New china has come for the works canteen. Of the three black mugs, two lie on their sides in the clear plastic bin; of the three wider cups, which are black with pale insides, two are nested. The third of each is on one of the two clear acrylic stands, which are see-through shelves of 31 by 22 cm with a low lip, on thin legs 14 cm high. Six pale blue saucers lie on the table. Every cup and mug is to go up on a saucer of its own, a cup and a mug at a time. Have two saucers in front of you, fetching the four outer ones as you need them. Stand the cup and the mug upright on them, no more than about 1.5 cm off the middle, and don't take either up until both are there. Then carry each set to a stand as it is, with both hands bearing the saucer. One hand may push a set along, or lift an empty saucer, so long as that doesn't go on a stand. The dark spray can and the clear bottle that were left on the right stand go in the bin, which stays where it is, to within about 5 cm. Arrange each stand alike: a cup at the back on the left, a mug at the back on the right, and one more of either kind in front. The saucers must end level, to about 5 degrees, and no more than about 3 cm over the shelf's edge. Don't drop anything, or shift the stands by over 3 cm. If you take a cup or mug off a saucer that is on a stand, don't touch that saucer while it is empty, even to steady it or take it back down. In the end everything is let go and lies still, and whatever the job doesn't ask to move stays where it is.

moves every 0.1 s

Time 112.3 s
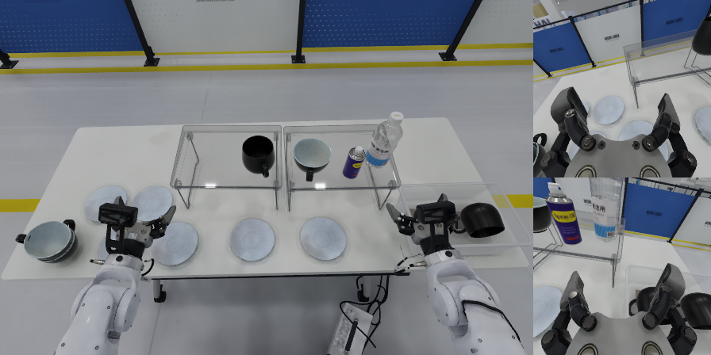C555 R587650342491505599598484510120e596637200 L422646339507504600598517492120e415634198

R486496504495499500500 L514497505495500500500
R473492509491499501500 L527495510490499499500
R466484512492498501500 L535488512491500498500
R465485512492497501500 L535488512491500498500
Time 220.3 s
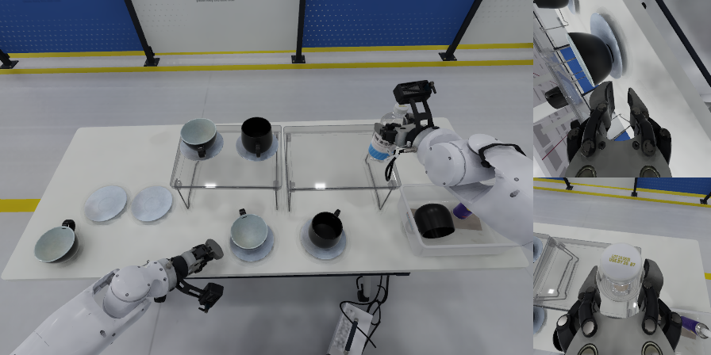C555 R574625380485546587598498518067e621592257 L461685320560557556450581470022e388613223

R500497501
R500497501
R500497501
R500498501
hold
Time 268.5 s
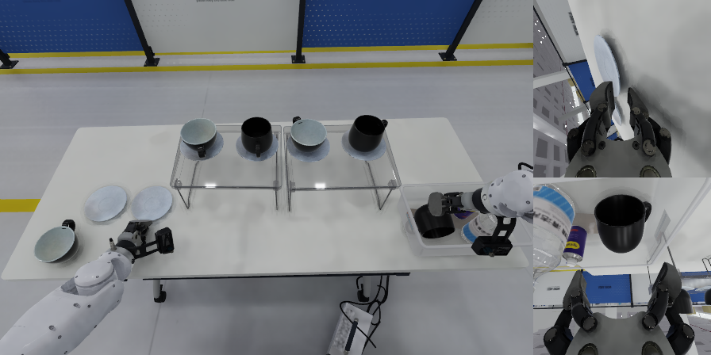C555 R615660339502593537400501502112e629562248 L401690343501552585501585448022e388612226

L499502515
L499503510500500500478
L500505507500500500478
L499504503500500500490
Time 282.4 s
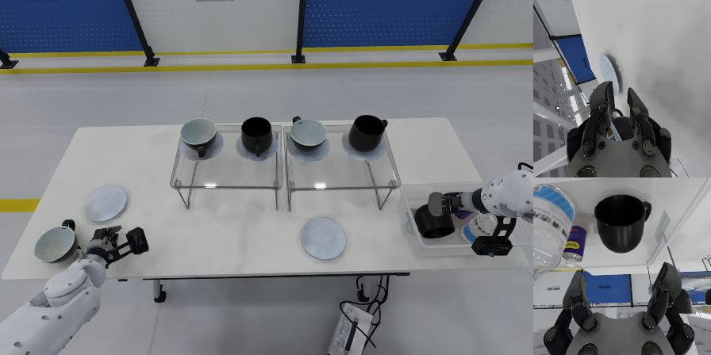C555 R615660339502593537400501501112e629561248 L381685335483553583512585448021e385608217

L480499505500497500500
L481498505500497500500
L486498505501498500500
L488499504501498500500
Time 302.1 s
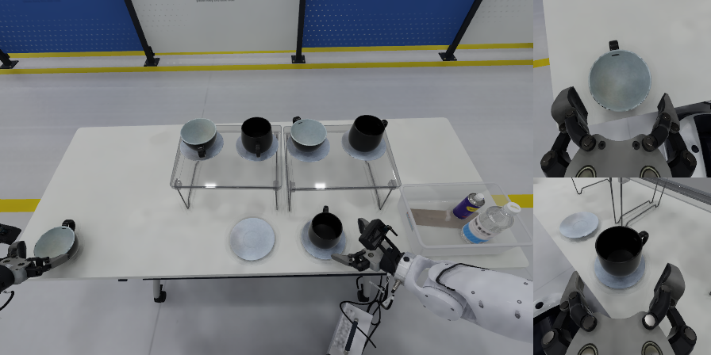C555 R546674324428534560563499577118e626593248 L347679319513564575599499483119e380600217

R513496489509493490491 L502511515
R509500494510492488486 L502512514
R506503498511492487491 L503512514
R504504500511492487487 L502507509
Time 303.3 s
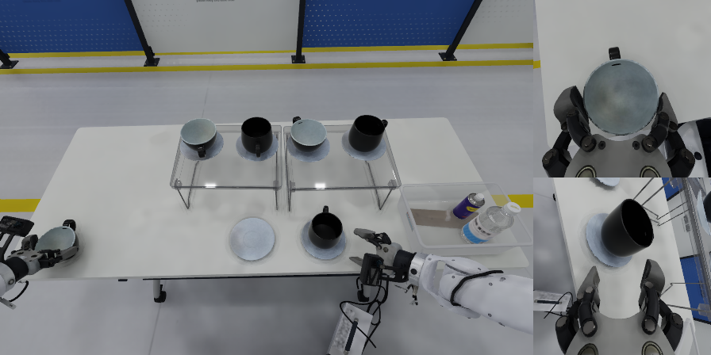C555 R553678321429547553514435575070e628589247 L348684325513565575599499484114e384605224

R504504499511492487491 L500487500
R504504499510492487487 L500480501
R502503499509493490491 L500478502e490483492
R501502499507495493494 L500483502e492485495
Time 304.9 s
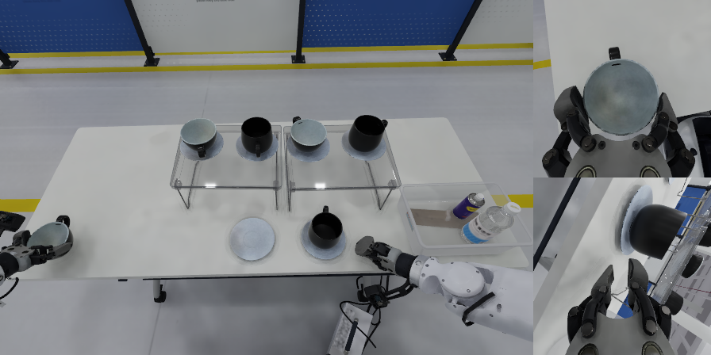C555 R559684321440558555449420530023e628586248 L348676325513565575599499483114e380600220

R498499499
R499500499
hold
hold
L515500501
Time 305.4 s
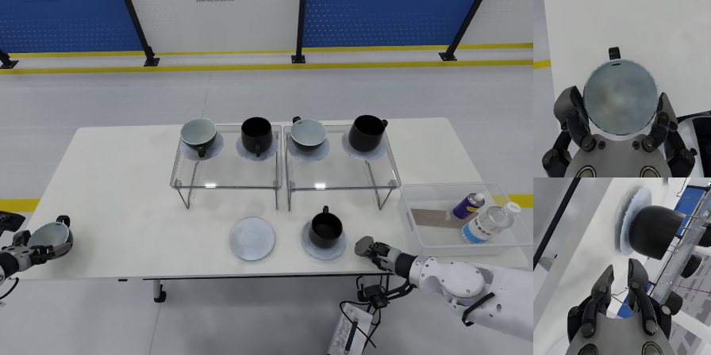C555 R558684321440558555449419530023e628586248 L348676325512565575599499484114e380599219

L530500501
L541501500500502499490
L526502499
L525501500
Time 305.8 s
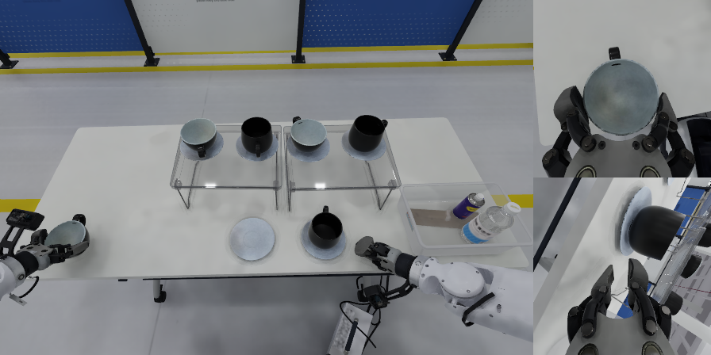C555 R558684321440558555449419530023e628586248 L360676326513564575599499484114e378596215

L530499501
L541500500
L528501499
L527501500
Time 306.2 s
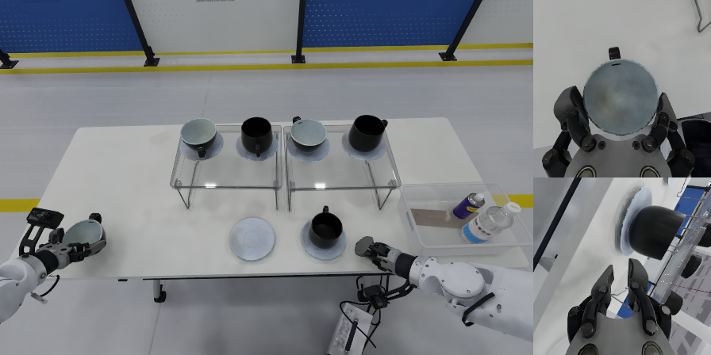C555 R558684321440558555449419530023e628587248 L372676326513564575599499484114e378594213

L531500501501500500490
L541499501
L528500500
L527500500
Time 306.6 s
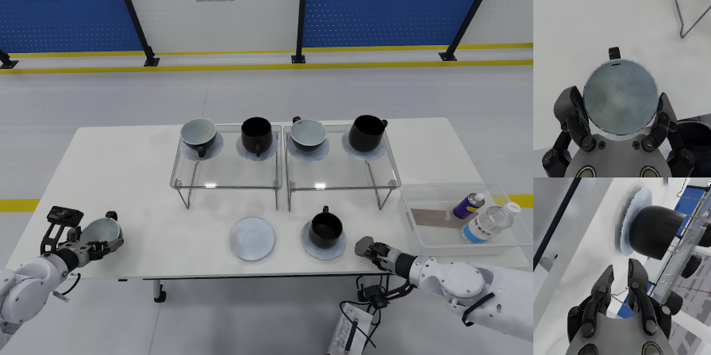C555 R558684321440558555449419530023e628587248 L383675327513563576599499484114e378594212

L531501501
L541501500
L529501500
L528499501e505512497
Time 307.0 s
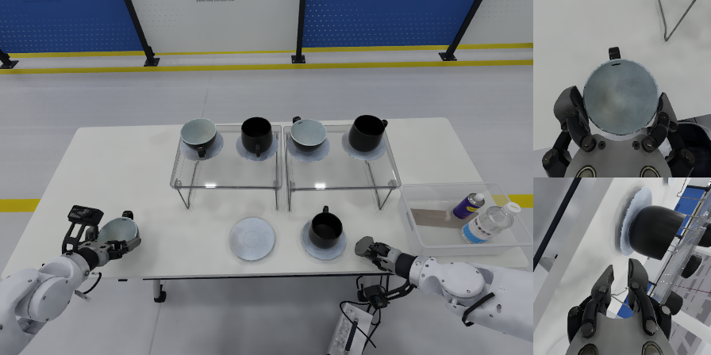C555 R558684321440558555449419530023e628587248 L395675328513564576599499484114e378596212

L532500502e506515498
L541499502
L528499501
L528499501
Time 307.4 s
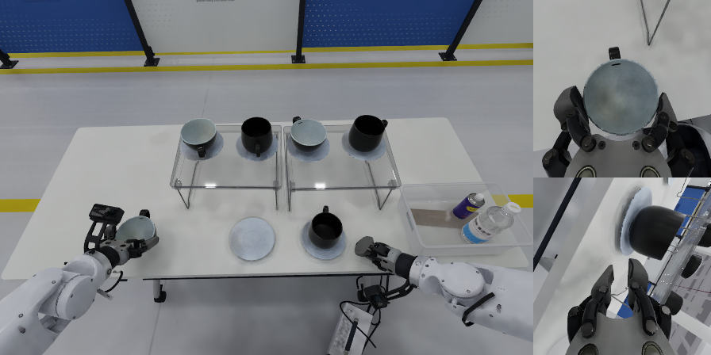C555 R558684321440558555449419530023e628587248 L407675328513564576599499484114e381602212

L532500502501500500490
L542499502
L529499501
L528498501
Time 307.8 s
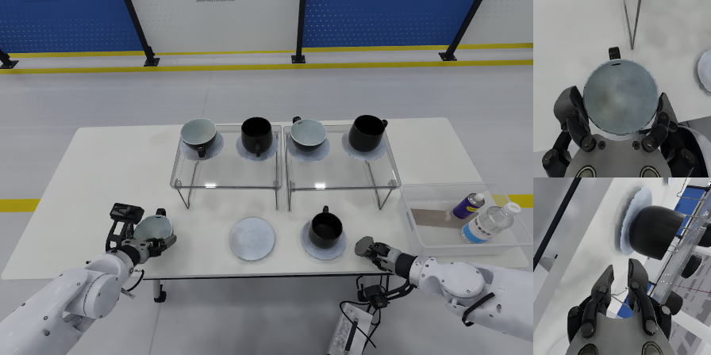C555 R558684321440558555449419530023e628587248 L418675329513563576599498484114e383606213

L532499502
L542499502
L529499502
L529498501
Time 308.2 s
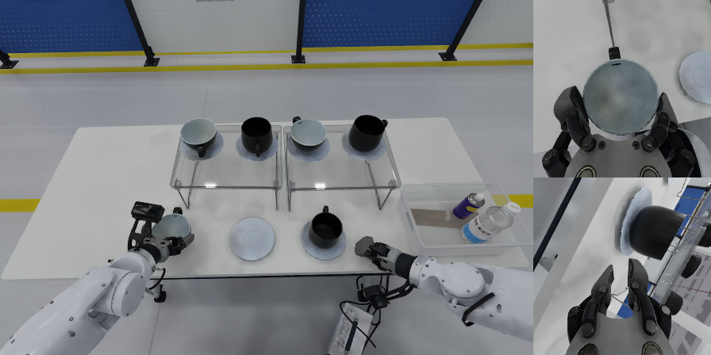C555 R558684321440558555449419530023e628587248 L431675330513563576599499484114e387612215

L532499502501501500490
L542498502
L528499501
L529498501e514515505
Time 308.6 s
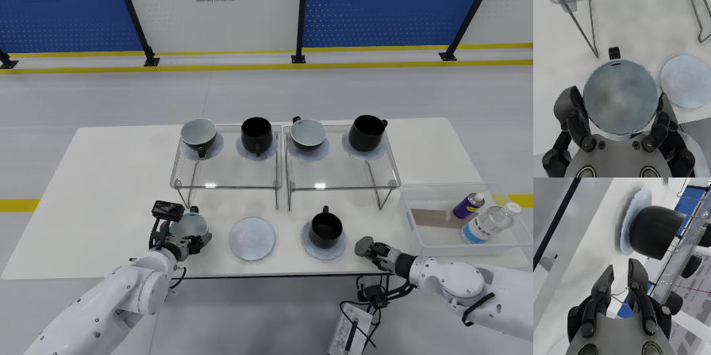C555 R558684321440558555449419530023e628587248 L442675331514563577599498483114e391617218

L532499502e518518507
L541498502
L528498502
L528498501
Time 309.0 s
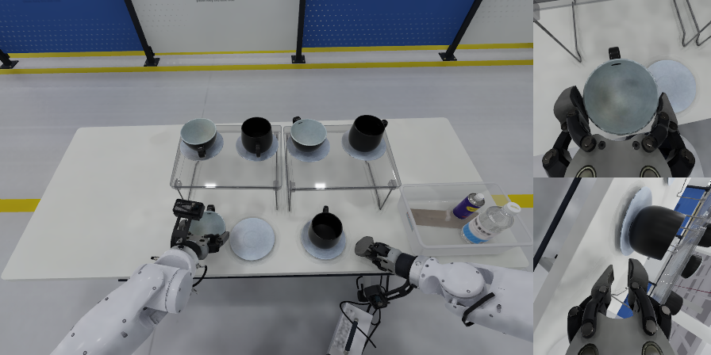C555 R558684321440558555449419530023e628587248 L455675332513563577599499484114e398624222

L533499502501500500490
L541498501
L528499501
L527499502
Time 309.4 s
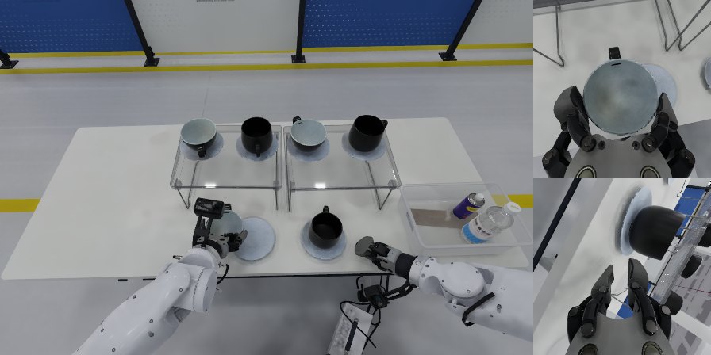C555 R558684321440558555449419530023e628587248 L466674332514562577599498483114e404628226

L531500502
L536499501
L528499501
L521503501501501500490
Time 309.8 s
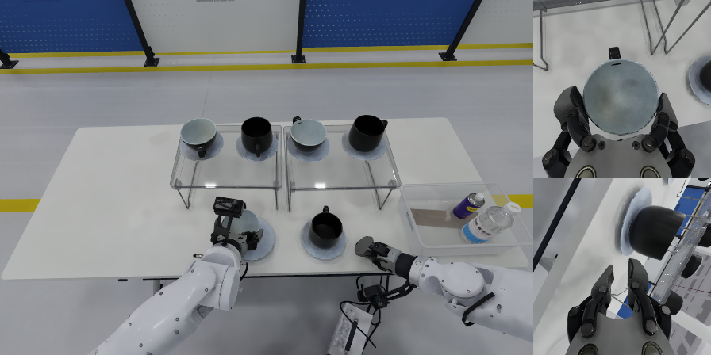C555 R558684321440558555449419530023e628587248 L478675333514562577599498484114e412631230

L516507501e516509498
L513509501e515509496
L510508500
L506504500
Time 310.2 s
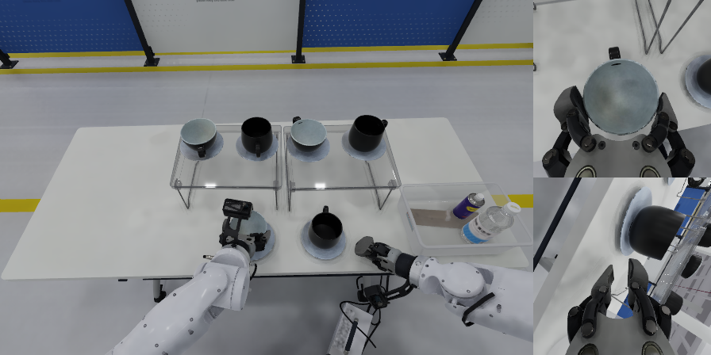C555 R558684321440558555449419530023e628587248 L482678333514562577599498483114e417634230

L504504500
L503505500
L503507499
L504508499
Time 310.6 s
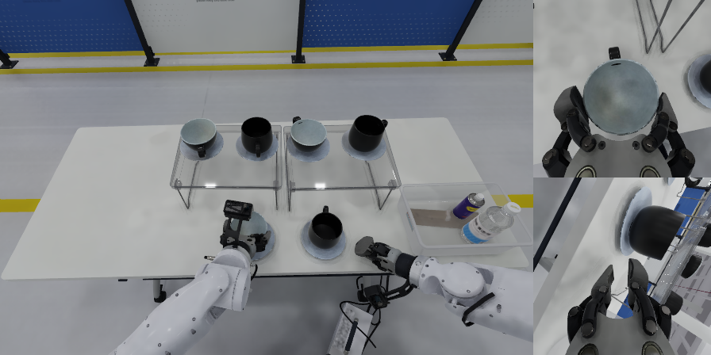C555 R558684321440558555449419530023e628587248 L482680334514562578599499484114e418634230

L504508499
L504505499
L504502499
L504500499
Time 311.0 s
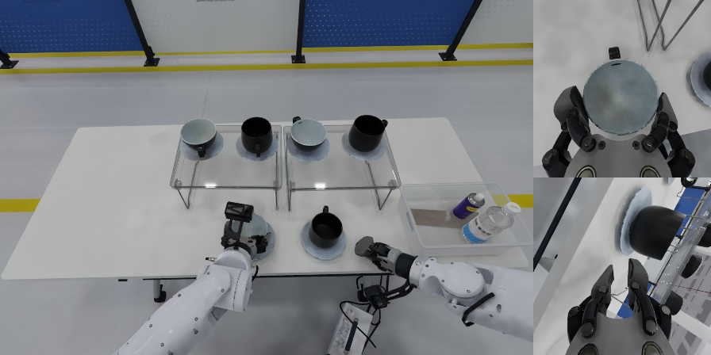C555 R558684321440558555449419530023e628587248 L483682334514562577599499484114e418635230

L503499499501500500514
L503499499501500500507
L502500499500501500505
hold
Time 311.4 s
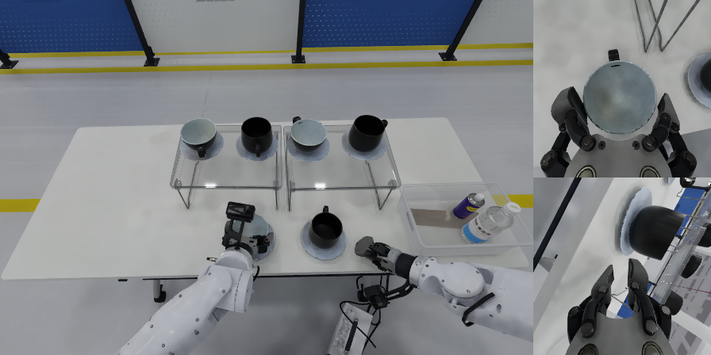C555 R558684321440558555449419530023e628587248 L484681334514561578599499483119e418635229

hold
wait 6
L498491491
L497482482
L497470471502501501500
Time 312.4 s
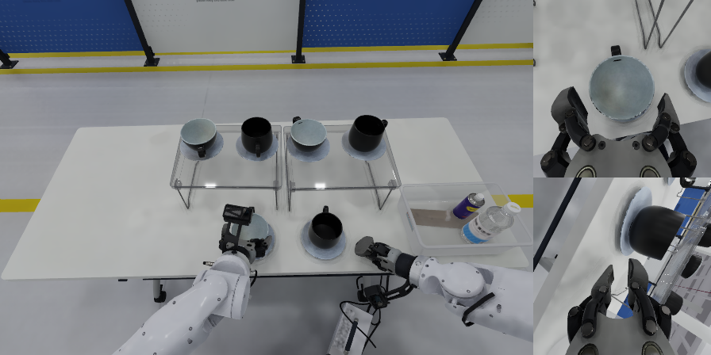C555 R558684321440558555449419530023e628587248 L482677328513562578599499483119e415634227

L497463463502503502500
L505473473504509505493e485495487
L512484487507513509493e494498494
L512495495507513510489
